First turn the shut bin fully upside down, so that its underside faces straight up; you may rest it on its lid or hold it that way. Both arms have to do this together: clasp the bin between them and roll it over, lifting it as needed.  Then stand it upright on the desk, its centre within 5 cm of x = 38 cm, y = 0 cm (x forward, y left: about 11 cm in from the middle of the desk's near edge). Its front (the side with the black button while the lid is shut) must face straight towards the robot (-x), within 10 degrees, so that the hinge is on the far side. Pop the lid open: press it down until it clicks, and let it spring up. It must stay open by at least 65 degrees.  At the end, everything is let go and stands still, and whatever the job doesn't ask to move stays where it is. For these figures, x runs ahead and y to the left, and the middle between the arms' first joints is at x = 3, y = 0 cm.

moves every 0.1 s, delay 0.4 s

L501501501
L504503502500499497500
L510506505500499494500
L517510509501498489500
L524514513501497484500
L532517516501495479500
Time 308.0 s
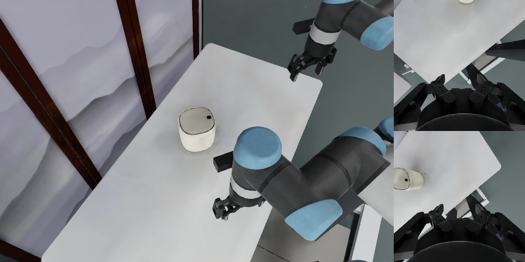C556 R588677419498600501594501535085 L529680309502600498593499536085

L538519520501493475500
L544519524501491471500
L549517528501489467500
L552515532501487463500
L554511536500485460500
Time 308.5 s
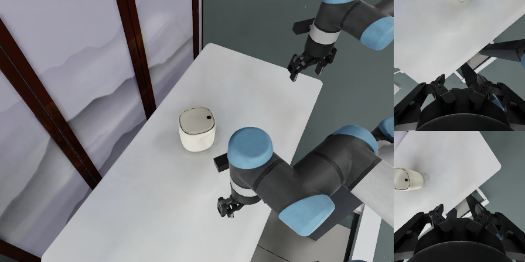C556 R588677419498600501594501535085 L534683313514599500591487538085

L553506540500482457500
L550501545500480455500
L545495550499477454500
L538491555498474453500
L529487560497471452500
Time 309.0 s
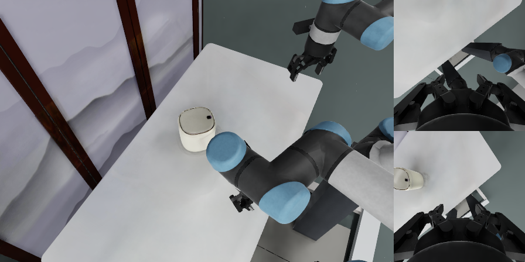C556 R588677419498600501594501535085 L548688322546588505577457547085

L517485564496468451500
L505485568496466451500
L491487571495464451500
L477491572493462452500
L463496572492460454500
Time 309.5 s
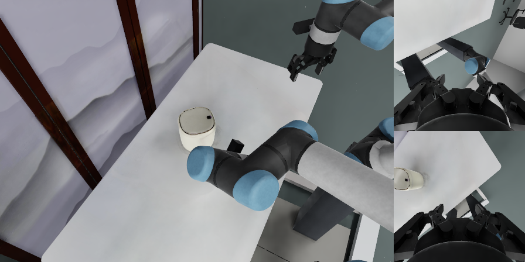C556 R588677419498600501594501535085 L562686337579558521536429561085

L450504570491459455500
L439512567490459457500
L430521561490459459500
L423531555489459462500
L418540547488459464500
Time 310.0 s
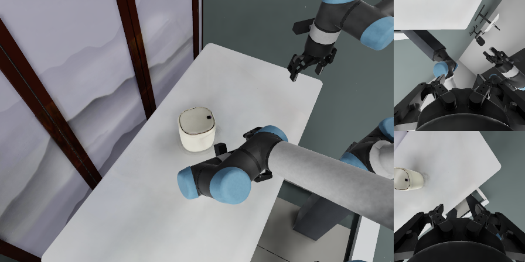C556 R588677419498600501594501535085 L559682359584517551475429566085

L416547539487460467500
L416553531487461470500
L418557522487463473500
L423559515488466476500
L429559508488469478500
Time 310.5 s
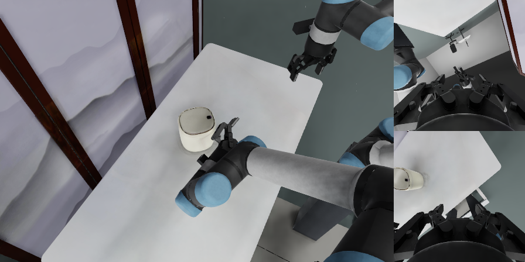C556 R588677419498600501594501535085 L538687377558492581425456549085

L436557502489472481500
L445553498490475484500
L454546496491479487500
L464538495493483490500
L475529495495488492500
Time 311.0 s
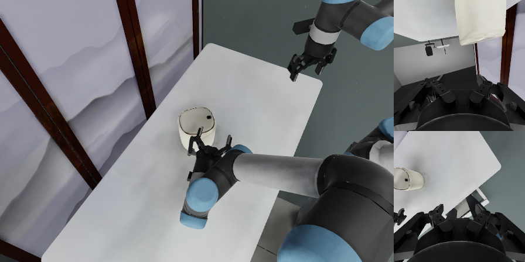C556 R588677419498600501594501535085 L514703384522492597403484520085

L484520495496492495500
L491513496498496497500
L496509497498498498500
L498506497
L499505498
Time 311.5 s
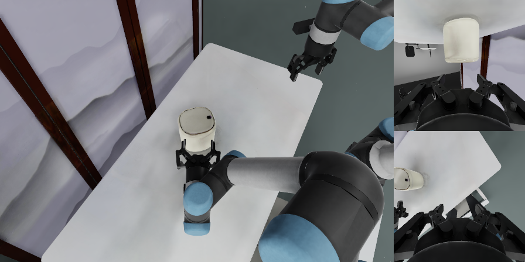C556 R588677419498600501594501535085 L501715383500498600400498500085

L499504498
L500503498
L500503498
L500503498
L500503499
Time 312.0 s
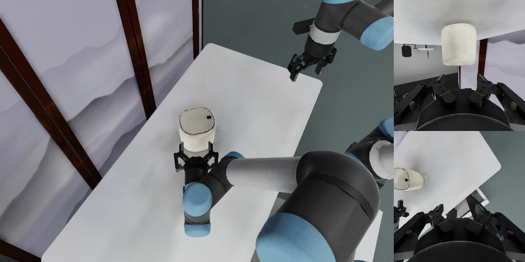C556 R588677419498600501594501535085 L500717383498500600400499498085

L500503499
L500502499
L500502499
L500502499
L500502499
L500502499
L500502499
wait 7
R499500500
R494499501496499499500
R487497502492498499500
R478496503487497498500
R469494504481496497500
R459493506475496496500
R450494508470496495500
R441495510466496495500
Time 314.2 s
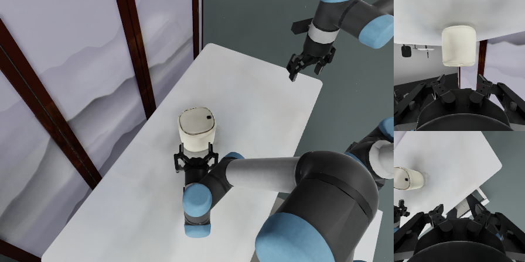C556 R587677420499600498594502535085 L500717383498500600400500498085

R432498512462497495500
R425501515459498494500
R419507517456500494500
R414513520455502493500
R410521522454504492500
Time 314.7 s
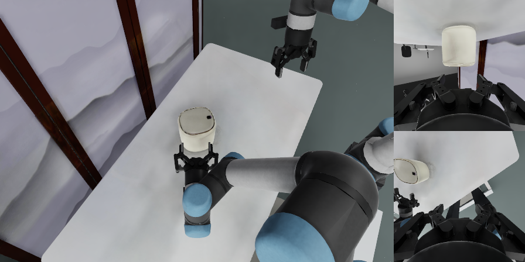C556 R575675421504596472592507538085 L500717383498500600400500498085

R408529523454506491500
R407537523455508490500
R408545523456510490500
R411553522459512489500
R415560520461513488500
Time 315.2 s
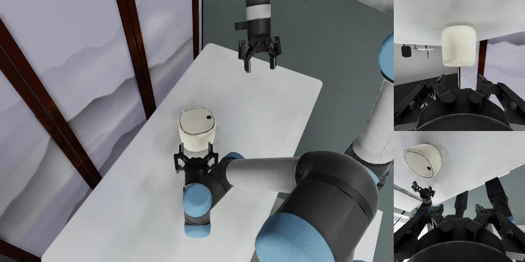C556 R551678426510574433593516532085 L500717383498500600400500498085

R421565517465513488500
R428567514468513487500
R437567511472513488500
R446564508476512488500
R456558505480511489500
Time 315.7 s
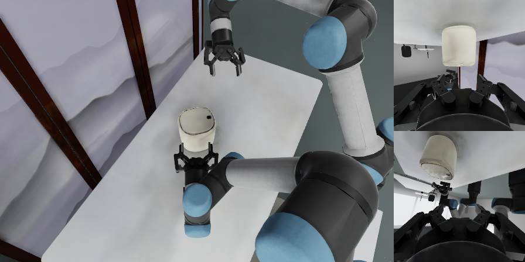C556 R524691433508536407598516514085 L500717383498500600400500498085

R465549503484509491500
R475536501488506493500
R484524500493504496500
R491514500496502498500
R495508499
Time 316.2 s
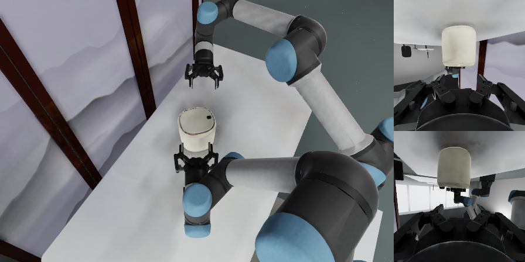C556 R506710436498508400600505498085 L500717383498500600400500498085

R497504499
R498502499
hold
hold
hold
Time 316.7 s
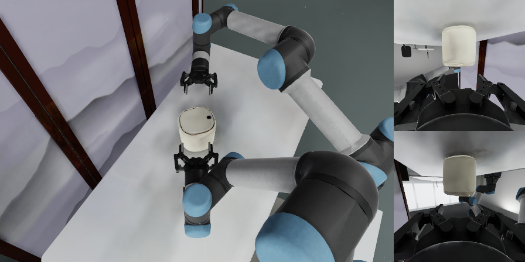C556 R501717436494500400600500494085 L500717383498500600400500498085

R499507498500499500460 L500505500500500500460
R498513498500498500460 L501511501500500500460
R498518497500498500460 L502517502500500500460
R499516498 L502516501
R499517497500497500466 L502519502500499500468
R499518496500497500481 L503521503500499500483
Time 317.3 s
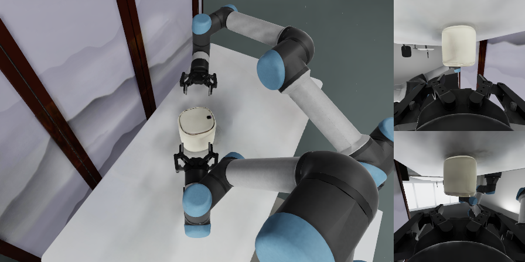C556 R501718436494500400600500494085 L500718383498500600400500498085

R498521495500496500495 L503523504
R499517495 L503520503
R499517494500497500500 L503520505
R499517493500496500500 L503520506
R499517492500496500500 L503520507
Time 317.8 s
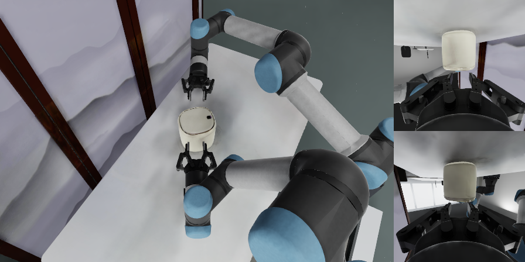C556 R500722435496500400600500496045 L500721383497500600400499497045

R499516492500496500500 L503518507
R499513491500497500500 L502516508
R500511490 L502513510
R500509489 L501511511
R500508489501498501500 L501509512
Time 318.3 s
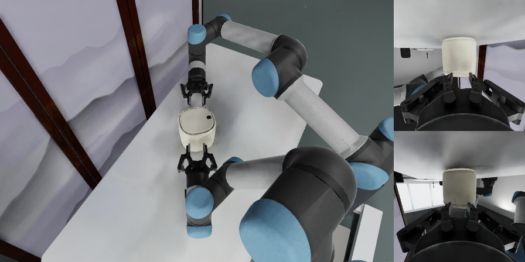C556 R500728433500500400600500500044 L500727385497500600400499497044

R500506489 L501508511
R500504490 L501507510
R500501491 L501506510
R500500492 L500505509
R500498492 L500504509
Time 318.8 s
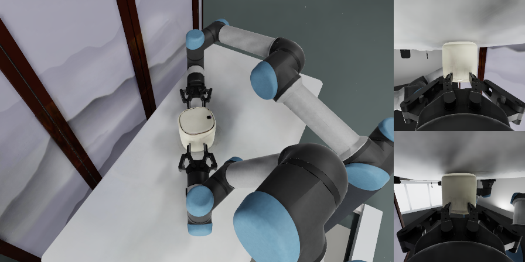C556 R499731430502499400600499502044 L501730387497500600400499497044

R500498493 L500503508
R500497494 L500502507
R500497494 L501502507
R500497495 L501502506
R500497496 L501502505
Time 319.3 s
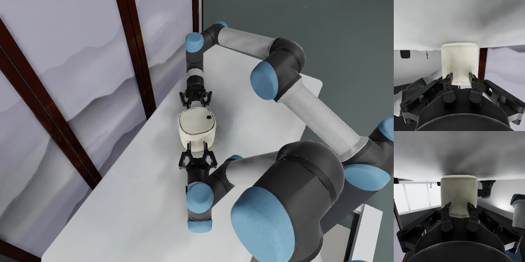C556 R499733427503500400600500503044 L501731390497500600400499497044

R500497496 L501503505
R500497496500500500506 L501503505500500499506
R500497496500500500506 L501503505500500499506
R500497495500500500506 L502503505500500499506
R499497495500500500506 L502502505500500499506
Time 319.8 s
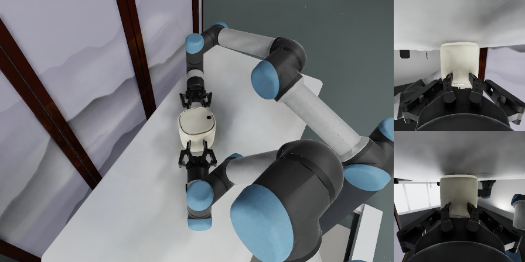C556 R500733426503500400600500503044 L500731392496500600400499496044

R499497495500500500510 L502502505499500500509
R499497496500500500506 L501502505499501500506
R500497496501500501506 L501502505499501500506
R500497495501500501506 L501502505500501500506
R500497495501500501510 L501502505500500500509
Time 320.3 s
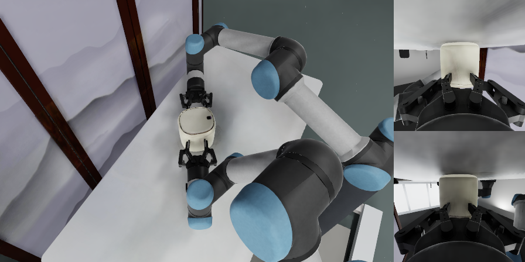C556 R500733425503499400600500503050 L500731393496500600400500496050

R500497495501500500506 L502502504500500500506
R500498495500499500506 L501502505500500500506
R500498494500499500506 L501502505500500500506
R500498495 L501502504
R500498496 L501502504
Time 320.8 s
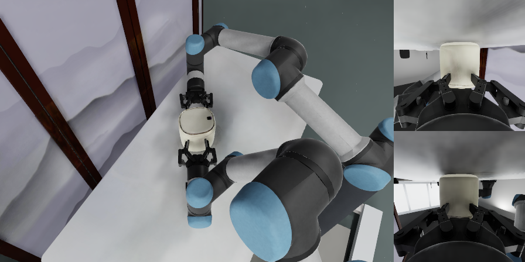C556 R500733424503500400600500503056 L500731394496500600400500496056

R500498497 L501502503
R500498498 L501502502
R500498498 L501502502
R500498498 L501502502
R500498498 L501502502
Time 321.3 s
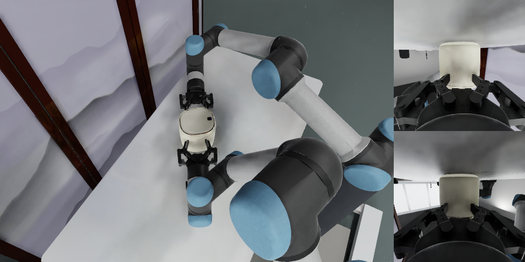C556 R500733423503500400600500503062 L500732395496500600400500496062

R500498498 L501502502
R500498498 L501501501
R500498498
R500498498
R500498499
R500498499
R500498499
R500498499
R500495499 L501499500
R500493499 L501496500
R500487499 L500490500
R500482499 L500484500
R500477500 L500479500
R500474500 L500475500
R500473500 L500473501
R500472500 L500472501
R500477500 L499477501
R500483500 L499483500
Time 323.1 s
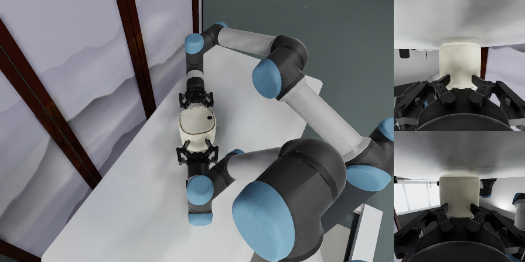C556 R500729423503499400600500503062 L501729395496500600400500496062

R500489500 L499488500
R500493500 L499492500
R500495500 L499495500
R500496500 L499496500
R500497500 L499496500
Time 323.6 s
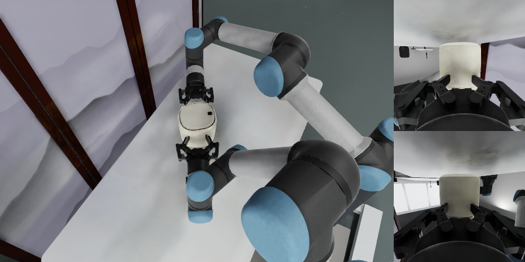C556 R500723423503499400600500503062 L501723395496500600400500496062

L499496500
L499496500
L499496500
L499496500
L499497500
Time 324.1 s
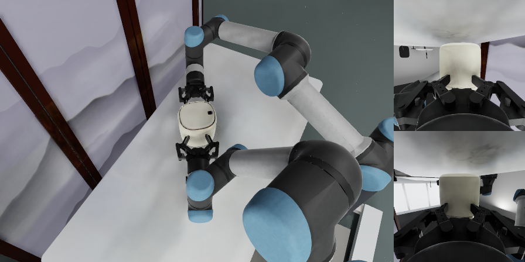C556 R500721423503500400600500503062 L501722395496500600400500496062

L499498500
hold
hold
hold
R500502500500500511500 L500500500500500511500
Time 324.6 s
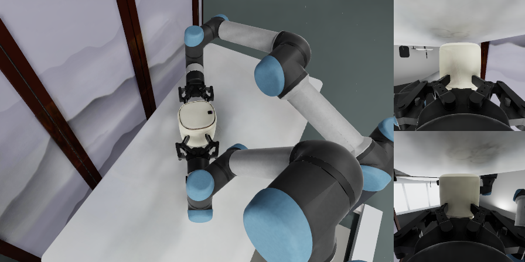C556 R500721423504500400600500504062 L501722395497500600400500497062

R500502500500500523500 L500500500500500522500
R500502500499500545500 L500500500499500544500
R500501500499500563500 L500500499499500563500
R501501500498500577500 L500500499498500577500
R501501500498500586500 L500500499498500586500
R501500500498500590500 L500500499498500590500
R500500500498500593500 L500500500498500593500
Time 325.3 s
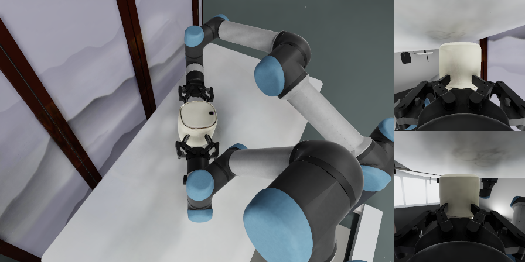C556 R500721423504500400598517504062 L501721395497500600402483497062

R500500500498500595500 L499500500498500596500
R500500500498500598500 L499500500498500598500
R500500500498500600500 L499500500498500600500
R500500500498500603500 L499500500498500603500
R500500500498500605500 L499500499498500605500
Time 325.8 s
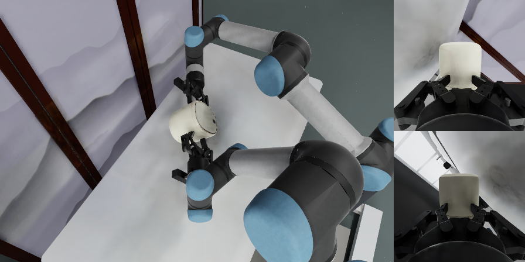C556 R500721423504500400554584502062 L501721395497500600446416498062

R500500500498500607500 L499500499498500607500
R500500500498500610500 L499500499498500610500
R500500500498500612500 L499500499498500612500
R500500500498500603500 L500500500498500603500
R500499500498500594500 L500500500499500594500
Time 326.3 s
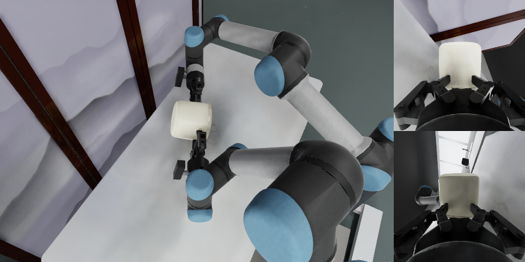C556 R500721423504500400469595499062 L501721395497500600531405501062

R500499500498500574500 L500500500499500574500
R500499500499500554500 L500500500499500554500
R500499500499500534500 L500500500500500534500
R500500500500500519500 L500501499500500518500
R500500500500500509500 L500501499500500509500
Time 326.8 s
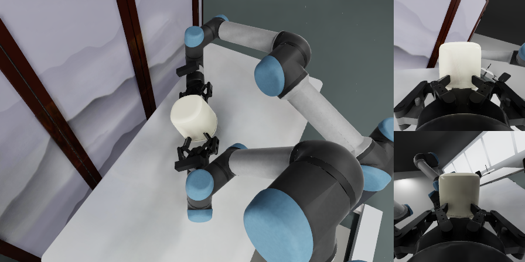C556 R500722423504500400407537497062 L501721395497500600593463503062

R500500500500500504500 L500501499500500504500
hold
hold
hold
hold
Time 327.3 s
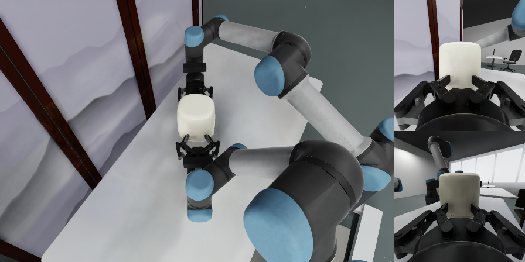C556 R500722423504500400400501496062 L501721395497500600600499503062

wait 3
R500499500500500489500 L500501500500500488500
R500499500500500478500 L500501500500500477500
R500500500501500456500 L500501500500500455500
R500500500501500437500 L500501500501500437500
R500500501502500423500 L500501500501500423500
R500500501502500414500 L500501500501500414500
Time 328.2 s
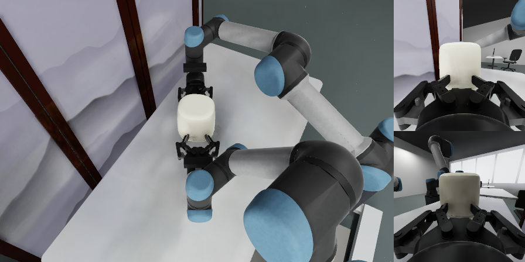C556 R500722423504500400400502496062 L501721395497500600600499503062

R500500501502500409500 L500501500501500409500
R500500501502500406500 L500501500501500407500
R500500500502500404500 L500501500501500404500
R500500500502500401500 L500501500502500402500
R500500500502500399500 L500500501502500400500
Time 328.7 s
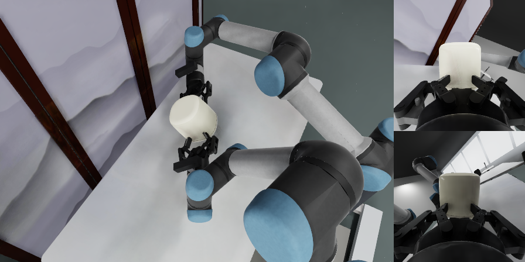C556 R500721423504500400420560497062 L501721395497500600580440502062

R500500500502500397500 L500500501502500397500
R500500500502500394500 L500500501502500395500
R500500500502500392500 L500501501502500392500
R500500500502500389500 L500501501502500390500
R500500500502500387500 L500501500502500387500
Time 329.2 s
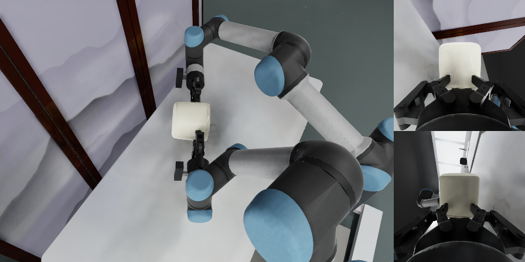C556 R500721423504500400495600500062 L501721395497500600505400500062

R500500500502500396500 L500501500501500396500
R500500501502500404500 L500501500501500405500
R505500497501501425500 L504501497501501425500
R510500493501502445500 L508501494500502445500
R514500490500503464500 L512501490500503465500
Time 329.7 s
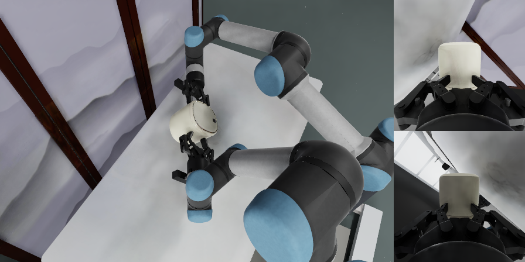C556 R500721423504500400573568503062 L501721395497500600426432497062

R517500488500504480500 L514500488500504481500
R519500487500505490500 L515499487500504491500
R519500487500505495500 L516499486500504496500
R520500487500505498500 L516498486500504498500
R516500490500504499500 L513498489500503499500
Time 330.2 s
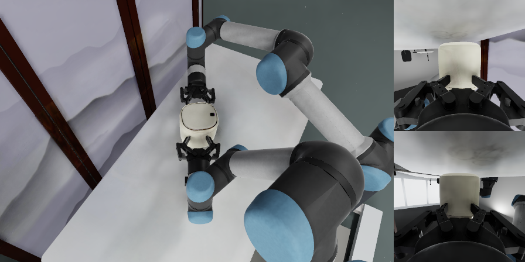C556 R502722421503500400600506503062 L502722394498500600400494498062

R516500490500504500500 L513498489500504500500
R516500489500504500500 L513498488500504500500
R518500488500504500500 L514499487500504500500
R519500488500504500500 L515499487500504500500
R520500487500505500500 L516499486500504500500
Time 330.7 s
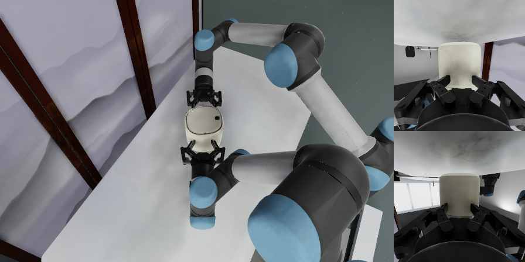C556 R507722417498500400600500498062 L506722390502500600400500502062

R520500487500505500500 L516499486500505500500
R520500487500505500500 L516499486500505500500
R516500490500504500500 L513498489500504500500
R516500490500504500500 L513498489500504500500
R516500490500504500500 L513499489500504500500
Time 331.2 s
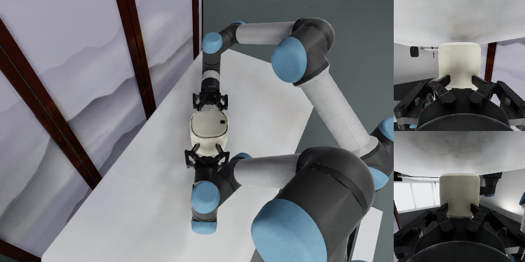C556 R512722413494500400600500494062 L511722386506500600400500506062

R517500489500505500500 L514499488501504500500
R519500488500505500500 L514499487501505500500
R519501487500506500500 L515499487501505500500
R520501487500506500500 L515499486500505500500
R520501487500506500500 L515499486500505500500
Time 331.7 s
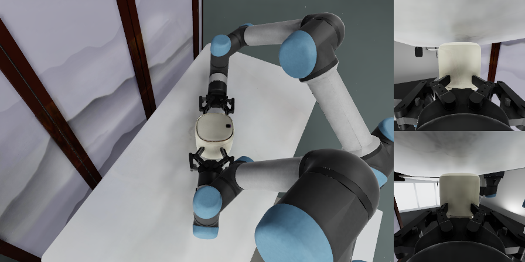C556 R518722409490499400600500490062 L515722382510501599401500510062

R516501490501504500500 L512499489500504500500
R516501490501504500500 L512499489500504500500
R516501490500505500500 L512499489500504500500
R517501489500505500500 L513499488500505500500
R518501488500506500500 L514500487500505500500
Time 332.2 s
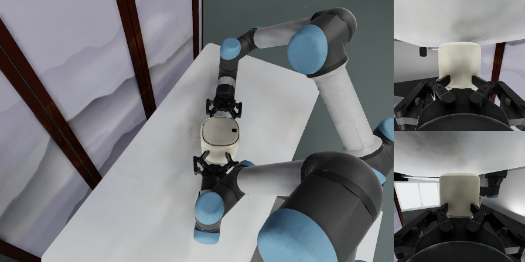C556 R523722405485499401599500485062 L519722378515500599401500515062

R519501487500506500500 L515500487500506500500
R519501487500506500500 L515500487500506500500
R520501487500506500500 L515500487500506500500
R516501490500505500500 L512499489500504500500
R516501490500505500500 L512500489500505500500
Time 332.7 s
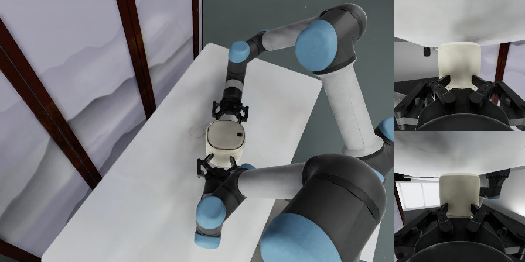C556 R528722401481500402598500481062 L523722375520500598402500520062

R516501490500506500500 L512500489500505500500
R517501489500506500500 L513500489500505500500
R518502488500507500500 L513500488500506500500
R519502487500507500500 L514500488500506500500
R519502487500507500500 L514501488500506500500
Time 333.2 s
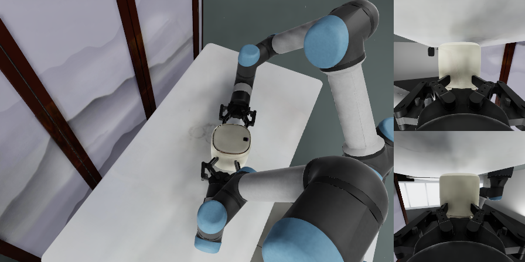C556 R534722398476500403597500476062 L527723371525500597403500525062

R519502487500507500500 L514501487500506500500
R515502490500505500500 L512500490500505500500
R515502490500506500500 L511501490500506500500
R516502490500506500500 L511501490500506500500
R517502489500507500500 L512501490500507500500
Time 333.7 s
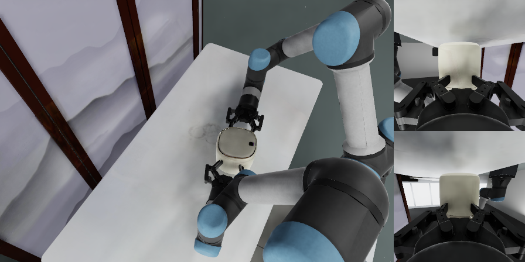C556 R539723394470500405595500470062 L531723368530500595405500530062

R518503488500508500500 L512502489500507500500
R518503488500508500500 L512502489500508500500
R518503487500508500500 L512503489500508500500
R519503487500508500500 L512503489500508500500
R515503490500507500500 L510502491500506500500
